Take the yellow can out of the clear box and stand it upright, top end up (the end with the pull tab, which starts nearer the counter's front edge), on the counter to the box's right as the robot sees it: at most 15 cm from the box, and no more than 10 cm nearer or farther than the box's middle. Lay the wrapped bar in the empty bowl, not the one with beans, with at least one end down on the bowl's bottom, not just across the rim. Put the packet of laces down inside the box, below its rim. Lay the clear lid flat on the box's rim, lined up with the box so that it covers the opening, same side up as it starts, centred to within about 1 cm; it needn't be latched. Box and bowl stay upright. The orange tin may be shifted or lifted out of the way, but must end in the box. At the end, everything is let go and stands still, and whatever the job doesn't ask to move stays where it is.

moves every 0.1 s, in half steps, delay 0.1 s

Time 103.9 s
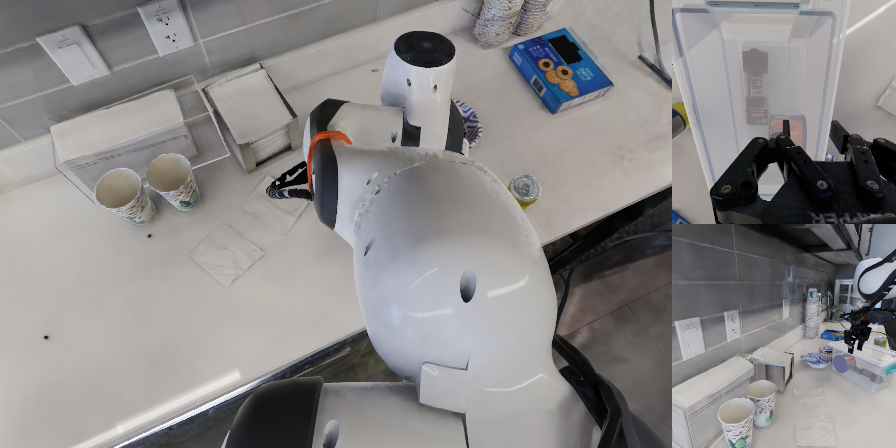C566 R527681346501600501401501516051e515560239

R499508494
R499508494
R499508494
R499508494498500500517
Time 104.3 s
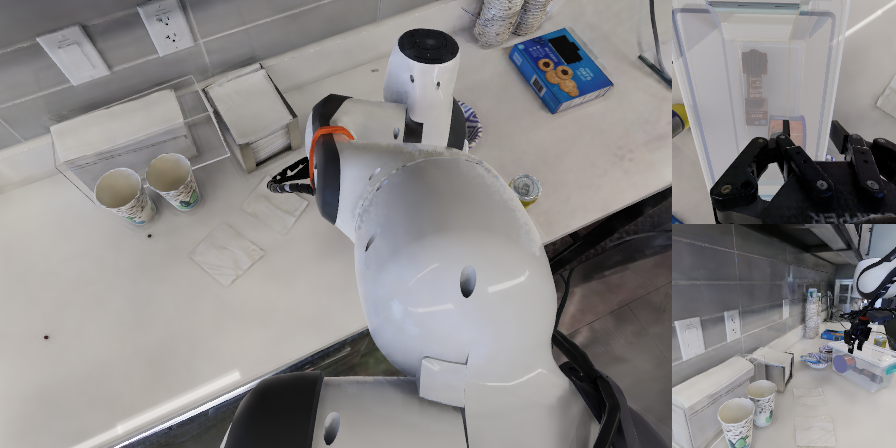C566 R527681346500600500401500515051e515561240

R499508494500500500517
R499508494500500500517
R499506496500500500511
R499500496
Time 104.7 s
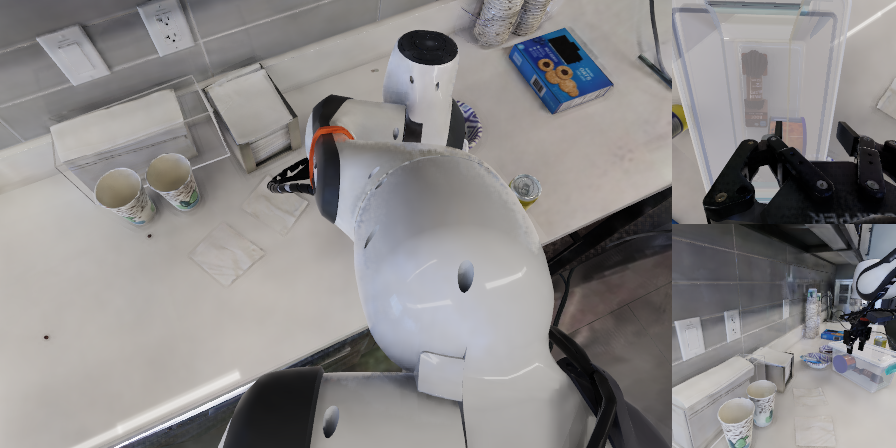C566 R527682345500600499401500515068e515561240

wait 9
R499478496
R499458496
R499434492
R500412490
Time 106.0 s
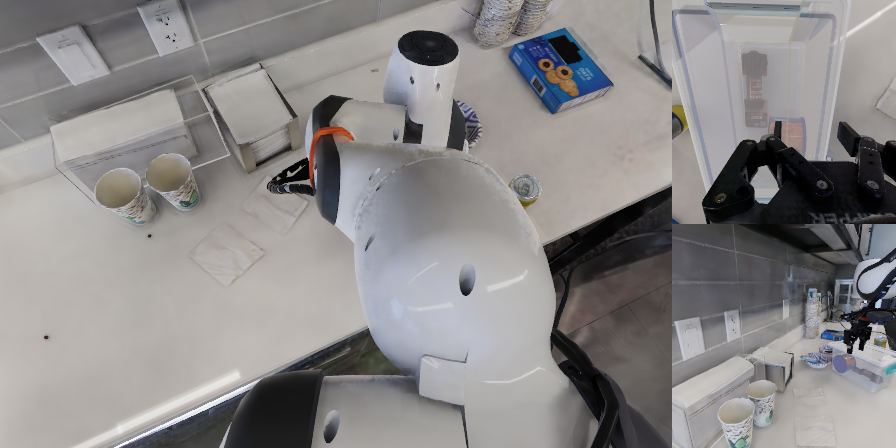C566 R527681345500600499401500515068e515560239

R501394482
R502386477
R505410483
R506438491
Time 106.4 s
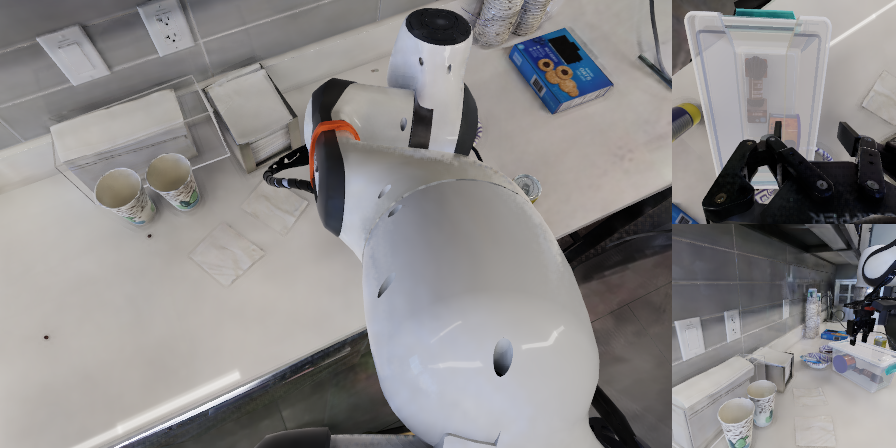C566 R526670343498600500401498514068e516558232

R508464497
R508482501497502496500
R507486503
R503488506
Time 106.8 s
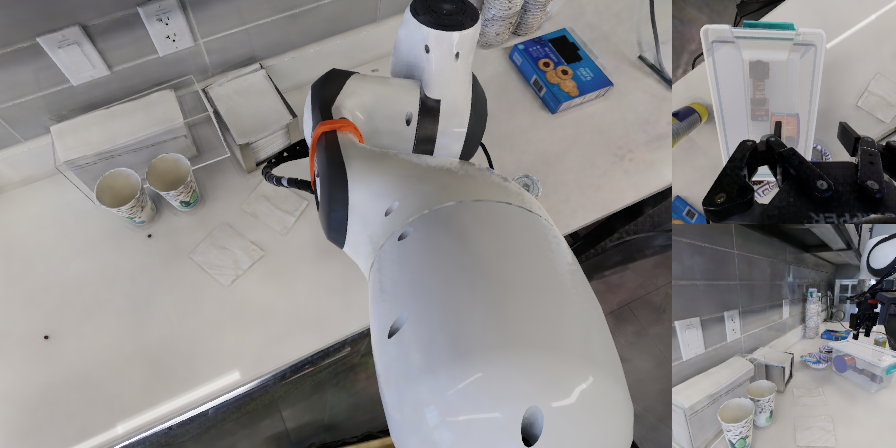C566 R526665341499600500401499514068e516557228

R501492506
R501496506
hold
hold
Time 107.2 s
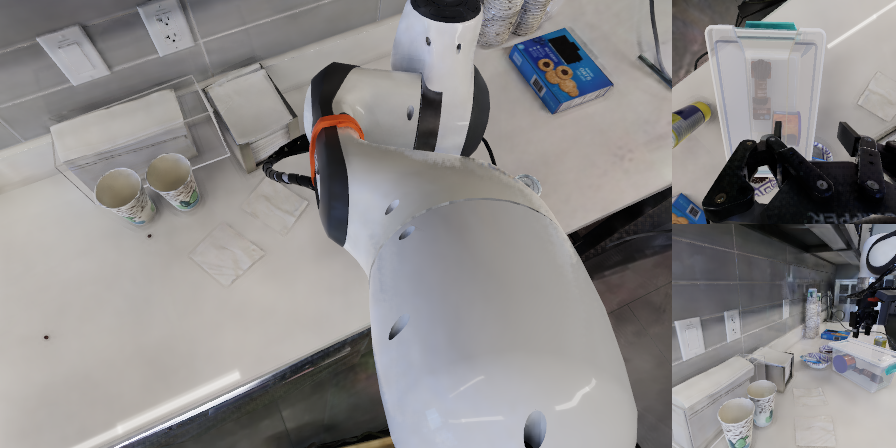C566 R527663342500600500401500515068e516557228

hold
R498504502
R498504502
hold
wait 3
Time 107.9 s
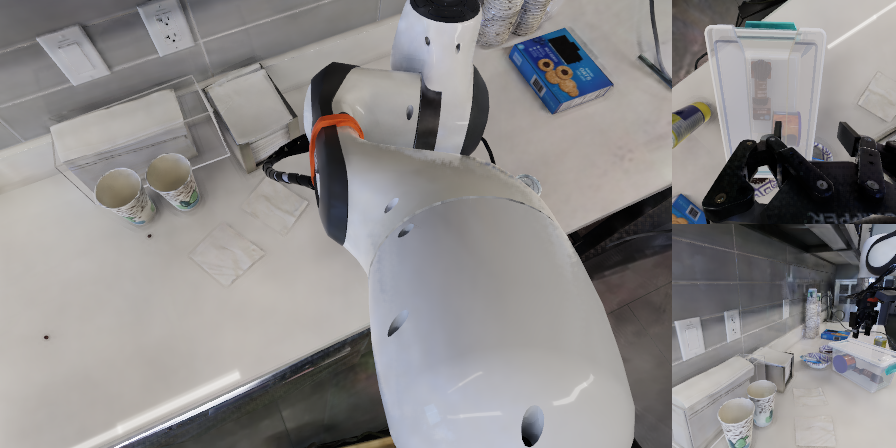C566 R527664342500600499401500515068e516557229

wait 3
R501524508
R501546516
R501546518
R500554524502502500500
R498550525
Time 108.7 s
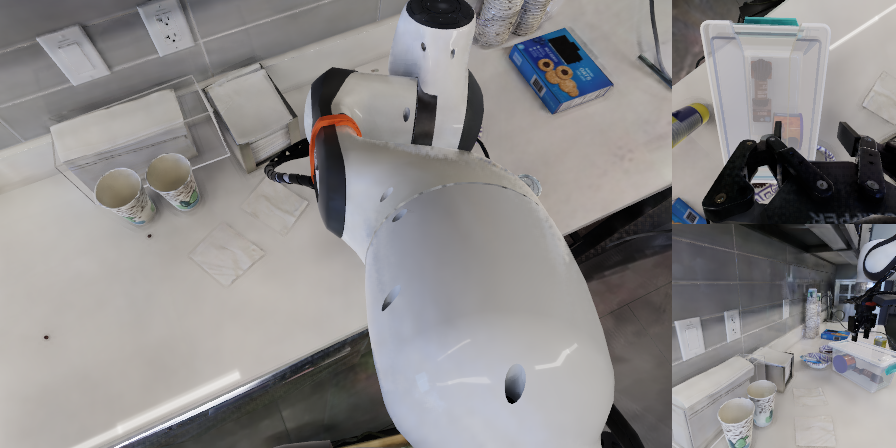C566 R527668343501600498401501515068e516558232

R498546525
R498536523
R497530519
R497524515
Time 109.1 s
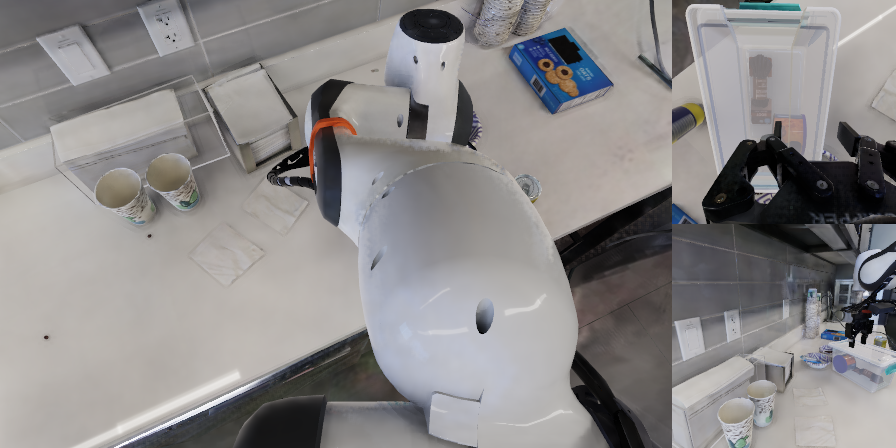C566 R528674344501600497401502515068e515560237

R496522513
R496518511505502503500
R496518509
R495520507505500503500
